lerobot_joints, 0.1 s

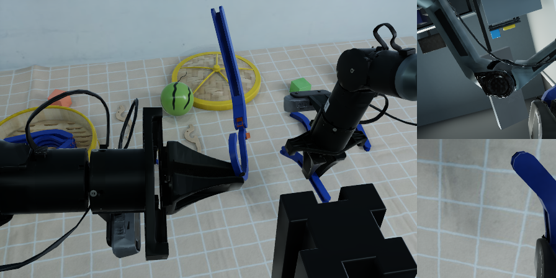R joints 14 105 -75 11 60 0, 347 -182 76, 2 17 -98, 16 -97 -17, 11. L joints -23 63 -46 -88 68 -61, 146 16 330, -2 -99 -12, 95 -6 31, 6. Camera -111 76 647, 70 -11 -71, -16 -99 0
{"right_j1.pos": 14.1, "right_j2.pos": 105.4, "right_j3.pos": -74.8, "right_j4.pos": 10.9, "right_j5.pos": 59.6, "right_j6.pos": 0.4, "right_grip.pos": 11, "left_j1.pos": -23.0, "left_j2.pos": 63.3, "left_j3.pos": -46.2, "left_j4.pos": -87.8, "left_j5.pos": 67.5, "left_j6.pos": -60.9, "left_grip.pos": 6}

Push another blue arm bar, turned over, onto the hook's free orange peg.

{"right_j1.pos": 9.9, "right_j2.pos": 96.6, "right_j3.pos": -68.4, "right_j4.pos": 31.7, "right_j5.pos": 60.3, "right_j6.pos": -34.4, "right_grip.pos": 0, "left_j1.pos": -22.6, "left_j2.pos": 64.0, "left_j3.pos": -47.1, "left_j4.pos": -87.2, "left_j5.pos": 67.3, "left_j6.pos": -60.5, "left_grip.pos": 0}
